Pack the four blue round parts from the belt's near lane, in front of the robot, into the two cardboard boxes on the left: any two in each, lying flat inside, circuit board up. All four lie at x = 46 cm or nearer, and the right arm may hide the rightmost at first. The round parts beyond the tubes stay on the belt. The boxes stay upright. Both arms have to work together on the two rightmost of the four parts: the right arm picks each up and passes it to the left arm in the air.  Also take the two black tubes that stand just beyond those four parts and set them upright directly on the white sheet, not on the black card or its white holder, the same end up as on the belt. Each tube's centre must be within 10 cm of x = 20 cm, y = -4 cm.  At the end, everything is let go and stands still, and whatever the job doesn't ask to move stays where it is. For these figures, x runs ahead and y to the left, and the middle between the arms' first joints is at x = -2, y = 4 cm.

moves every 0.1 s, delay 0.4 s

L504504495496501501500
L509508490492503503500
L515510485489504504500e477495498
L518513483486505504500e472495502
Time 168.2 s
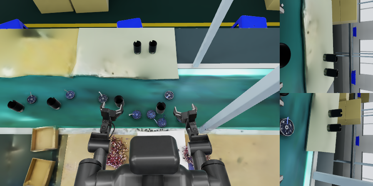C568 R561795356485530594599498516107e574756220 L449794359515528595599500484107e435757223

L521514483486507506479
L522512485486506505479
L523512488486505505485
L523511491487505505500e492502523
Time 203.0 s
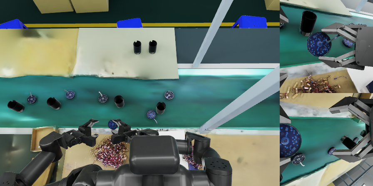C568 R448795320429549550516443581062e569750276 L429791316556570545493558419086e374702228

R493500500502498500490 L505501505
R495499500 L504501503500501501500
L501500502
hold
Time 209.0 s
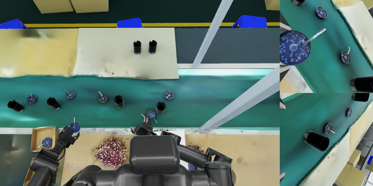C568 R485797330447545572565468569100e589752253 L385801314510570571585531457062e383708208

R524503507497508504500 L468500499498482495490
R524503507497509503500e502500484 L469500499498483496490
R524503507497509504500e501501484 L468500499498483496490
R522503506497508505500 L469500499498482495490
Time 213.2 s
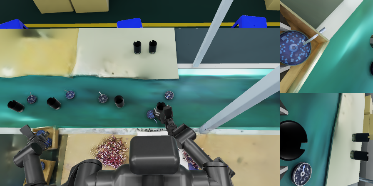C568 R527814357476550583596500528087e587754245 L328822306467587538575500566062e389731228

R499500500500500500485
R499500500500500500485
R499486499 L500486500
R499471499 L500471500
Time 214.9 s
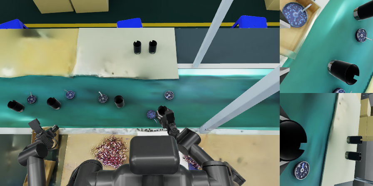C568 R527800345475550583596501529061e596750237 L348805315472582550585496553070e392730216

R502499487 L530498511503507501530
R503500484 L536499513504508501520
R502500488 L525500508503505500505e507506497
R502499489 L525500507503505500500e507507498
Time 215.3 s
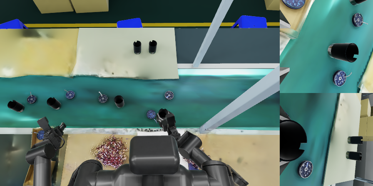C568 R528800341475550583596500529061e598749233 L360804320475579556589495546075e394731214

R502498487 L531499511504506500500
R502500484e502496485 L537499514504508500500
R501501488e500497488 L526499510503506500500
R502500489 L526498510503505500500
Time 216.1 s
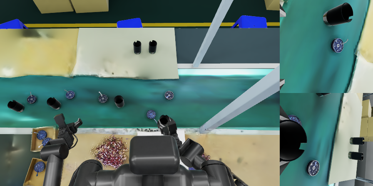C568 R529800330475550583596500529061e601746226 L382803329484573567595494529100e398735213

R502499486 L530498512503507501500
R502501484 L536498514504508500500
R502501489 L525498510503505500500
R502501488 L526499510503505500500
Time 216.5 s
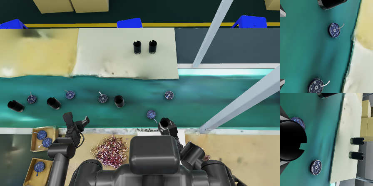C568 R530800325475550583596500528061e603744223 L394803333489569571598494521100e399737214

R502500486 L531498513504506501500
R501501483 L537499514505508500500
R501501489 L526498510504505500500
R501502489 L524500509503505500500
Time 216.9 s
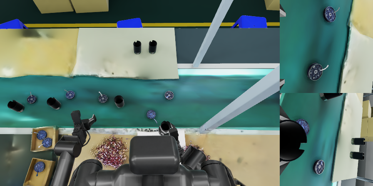C568 R531800320475550583596500528061e604742220 L405803338494566575599495512100e400739217

R502502487 L530500512503506501500
R503504483 L535500513504507501500
R502503488 L525499510503505500500
R502505489 L525500509502505500500
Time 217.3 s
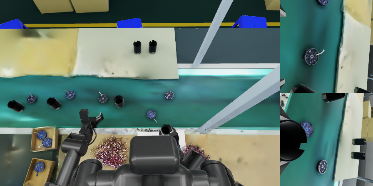C568 R531801315475550583596500528061e606740217 L417803343500562579600495504100e402741220

R502505488 L530499512504506501500
R502508485 L536499514504508500500
R502506489 L525500509503505500500
R502507493 L521499509503504500500e510508507
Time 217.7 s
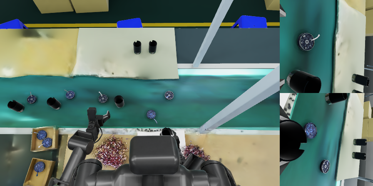C568 R532802310475550583596500528061e607738214 L428803347506558581600497495100e404744224

R501508495 L523501509502505500500
R500506496 L517500507502503500500
R500505498 L513499506502503500500
R500505499 L514500505501503500500
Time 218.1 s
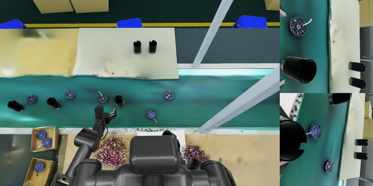C568 R533804306475550583596500528061e607737213 L439803352512554583599498487100e406747228

R499505499 L513500505501503500500
R499503501 L511500504501502500500
R500502501 L508500503501501501500
R500502501 L508499503501502500500
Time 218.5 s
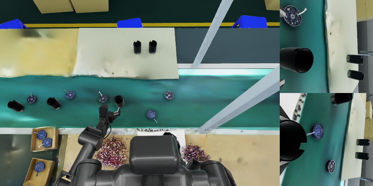C568 R533807304475550583596500528061e606737212 L446803354516552584598499481100e409749231

R499502501 L507500503
R499502501 L507500503501501500500
R500502501 L508500503502501501500
L504500502
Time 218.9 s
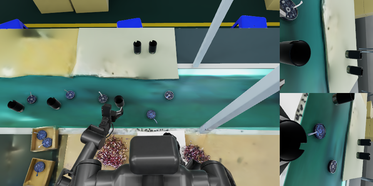C568 R533809304475550583596500528061e605738212 L450803356519551584598500479100e410750233

hold
R499498501
R499498501
hold
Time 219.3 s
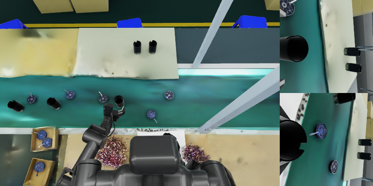C568 R533810304475550583596500528061e605738212 L453803357520550584597501477100e411751234

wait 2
R500500500500500500528 L502508507
R500500500500500500528 L504515514
R500500500500500500521 L507517517499501499486
R500501500500500500506 L506514516500501499486
L505511514500500500490
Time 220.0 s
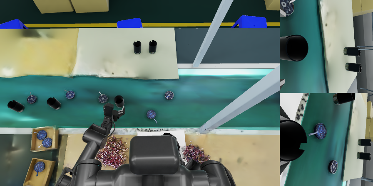C568 R533810304475550583596500528064e605738212 L453803358520550585597501477100e412751235

L505510510
L504507509
L503506507
L503505506
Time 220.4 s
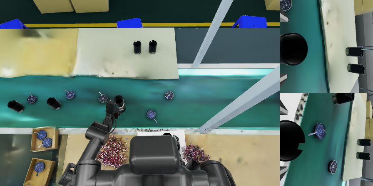C568 R533810305475550583596500528088e605739212 L454810364520550584597501477087e415753240

L504505505
L503504505
L503503503
L502502503500500499460
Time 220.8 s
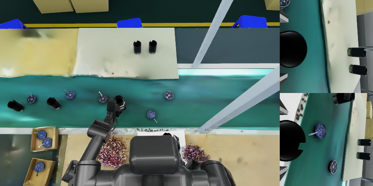C568 R533810305475550583596500528088e604739212 L455813367519550584597501477086e418754244

L503503502500501499460
L502502501500501500470
L501501500500500500485
L501501499500500500485
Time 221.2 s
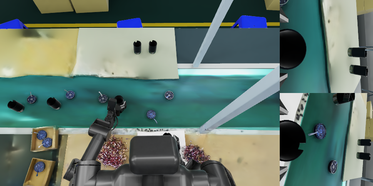C568 R533810305475550583596500528088e604739212 L455814369519550584597501477081e419755246

L501501499500500500485
hold
hold
R500499499 L501499499
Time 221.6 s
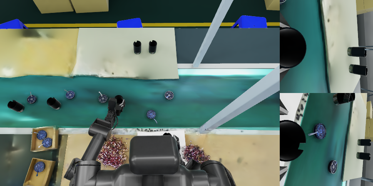C568 R533810305475550583596500528088e605738212 L456815369520550584597500477061e420755246

R501495495 L505491494500501500490
R503491492 L508483489
R504488489 L514483481500503500490
R505487488 L518489474500505500490
R505487487 L521492470500505499490
R504491491 L515496478500503500490
R505490492 L515496478500503500490
R507487492 L518495474500504500490
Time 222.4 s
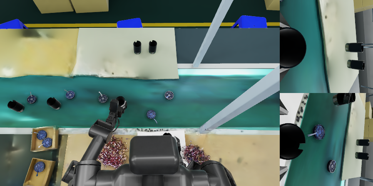C568 R534806301475550583596501528088e607736211 L460809364522550584596501474061e418754242

R506490493 L517496477499504500490
R508490496 L517497476499504500490
R511487497 L519494474501504500490
R512485497 L523496469500504500490
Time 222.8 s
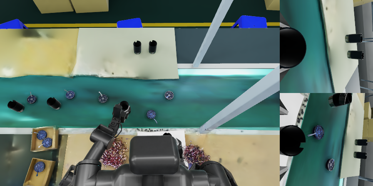C568 R535801298475550583596500528088e611731209 L467807354527549583595501469061e416753236

R509490497 L516497478500503499490
R509491499 L515497478500504499490
R512488500 L518496474500504500490
R513486501 L523495470500505500490
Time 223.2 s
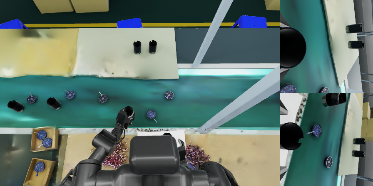C568 R539796296475550583596500528088e615726210 L475806344531550581593501464061e414752230

R509491500 L516496479500503500490
R509491500 L515498479500503500490e502498488
R512489501 L519497474500504500490
R514487502 L524497468499505499490
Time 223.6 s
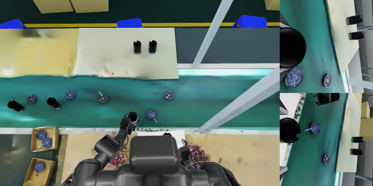C568 R543792296475550583596500528088e620721212 L482805335536550579591501459061e414751225

R509491501 L516498478499503499490
R509491501 L515499478500503499490
R512489502 L519499474500504500490
R513488503 L522500470499504500490
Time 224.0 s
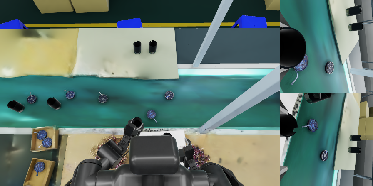C568 R547787297475550583596501528088e624715215 L490804325539550577589501454061e414749221

R509492502 L516500479500503500490
R507494501e506488507 L513502483500503499490
R507494501 L512503485
R506494501 L510504486500502500490
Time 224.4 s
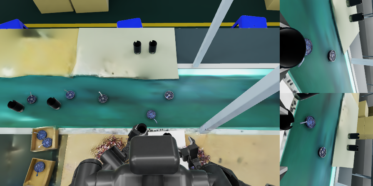C568 R551783298475550583596501528088e629709219 L497804315543550575586501450061e414748217

R504496501 L507502491
R503497501 L503504496
R504497501 L502507497
R503497501 L502508498
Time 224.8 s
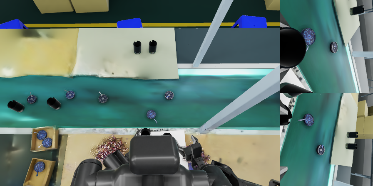C568 R554780298475550583596500528088e631704223 L502805308546550573585501447061e415748215

R503498500 L502506499500501500490
R503497500 L502505499
R503498501 L502505500
R502498501 L502505499
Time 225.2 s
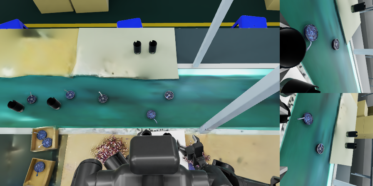C568 R556779299475550583596500528088e633702226 L504807306547550573584501446061e416748215

R502498500 L502502500
hold
hold
hold
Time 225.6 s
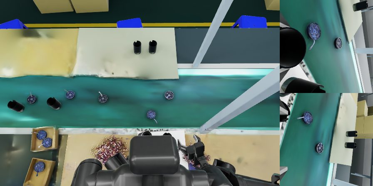C568 R557778299475550583596500528088e634700229 L504810305547550573584501445061e417749215

L500500500500501500518
L500500500500501500518
L499500500500500500514
hold
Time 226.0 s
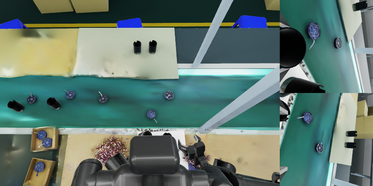C568 R557778299475550583596500528088e634699230 L505810305547550573584501445061e417749215

hold
hold
hold
L498496497500500500510
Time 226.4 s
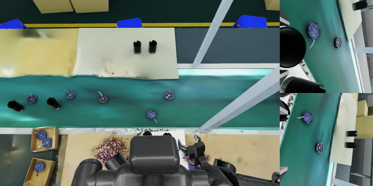C568 R557777299475550583596500528088e634699230 L505810305548550573583501445078e417749215

L496491494500500500510
L490475484498500500507
L484461475497500501500
L500461489496500503500
L517470506495500504500
L523477521496500502500
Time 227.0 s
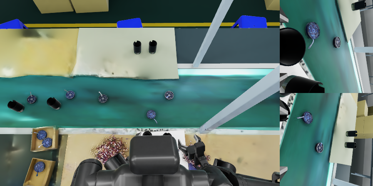C568 R557777299475550583596500528088e634699230 L504807303548550572583501445087e415748214

L521486525496500502500
L516498530495499503500
L513505535495499503500
L509510538495499504500
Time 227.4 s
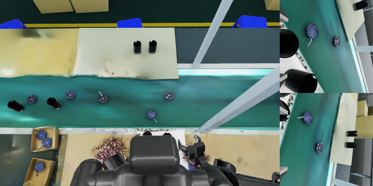C568 R557777299475550583596500528088e634699230 L505795300545558568583501444088e414746213

L506505528497500502500
L503507527497500502500
L501516528494500504500
L501516535494499505500
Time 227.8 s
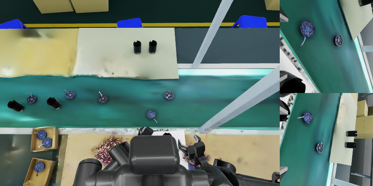C568 R557777299475550583596500528088e634699230 L510797311541566562583500444088e426754222

L501509526497499503500
L501510525496499503500e507501532
L500518527493500504500e508500539
L497517535495500505500
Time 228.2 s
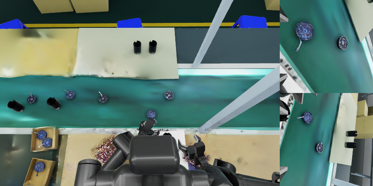C568 R557777299475550583596500528088e634699230 L512803321538573557583500444088e434758234

L499511525497500503500
L499509519497500502500
L499511517496500502500
L499509517497499503500e500494527
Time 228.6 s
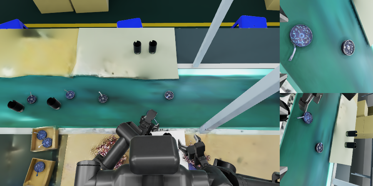C568 R557777299475550583596500528088e634699230 L511810331534580550583500444088e439759246

L500506514498500502500e497494525
L497505514499501502500
L499504510
L501504507499500501500
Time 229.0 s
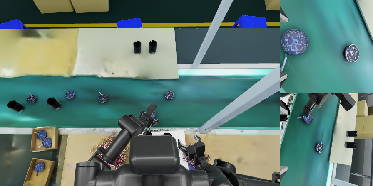C568 R557777299475550583596500528088e634699230 L511815338531583546583500445088e442758256

L501504506498500501500
L501503506e496494516
L500503506499500501500e493494517
L496503507
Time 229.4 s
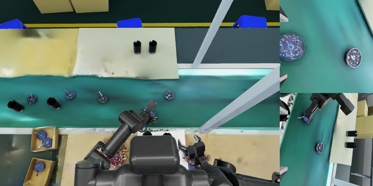C568 R557777299475550583596500528088e634699230 L510817343529585544583500444088e441756263

L499500504
hold
hold
hold
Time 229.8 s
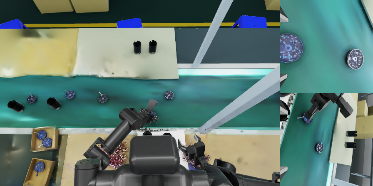C568 R557777299475550583596500528088e634699230 L510819345528586542583500445088e440755267

L503508502
L505514503
L504515503
L504511503
L503509503e498496509
L503507502e497495510
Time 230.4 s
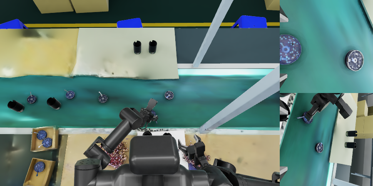C568 R557777299475550583596500528088e634699230 L511821346528586542583500445088e441754269

L499507504
L501506503
L502506502
L503504501500500500460
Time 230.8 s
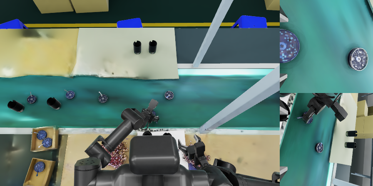C568 R557777299475550583596500528088e634699230 L513826346528586542583499445088e442754271

L502503501500500500460e497496508
L502501501500500500468e496496507
L497500503501500501481
L498500502501500500481
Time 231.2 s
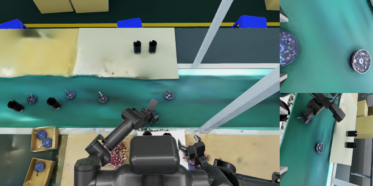C568 R557777299475550583596500528088e634699230 L512829347528587542583500445082e442753272

L500500501500500500481
hold
L492480495
L483461490
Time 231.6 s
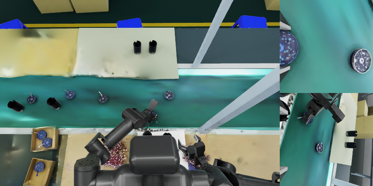C568 R557777299475550583596500528088e634699230 L513829348528587542583500445065e441752274

L473459488501498499490
L468467484
L466481481500497500490
L467490482500497500490
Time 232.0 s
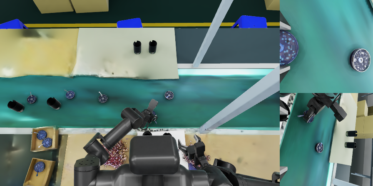C568 R557777299475550583596500528088e634699230 L511824346527587541583500444065e438752273

L467495480e469497480
L476497487500498500490e477496488
L476498488
L473497483500498500490
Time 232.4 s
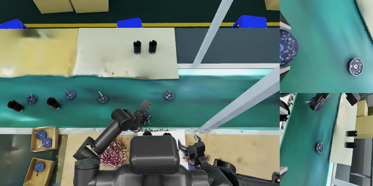C568 R557777299475550583596500528088e634699230 L499812340527586543585500447065e427753265

L467497482499497501490
L477498487
L477499487500498500490
L473498484
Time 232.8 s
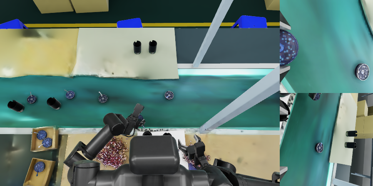C568 R557777299475550583596500528088e634699230 L488810333526586544586500449065e417751258

L467498480500498500490
L476499486
L477500485499498500490
L473498484
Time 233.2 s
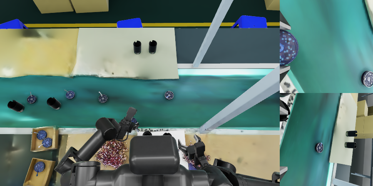C568 R557777299475550583596500528088e634699230 L478809328524586544587501451065e408749251

L467499481499498500490
L477500485
L477500485499498500490
L473499483
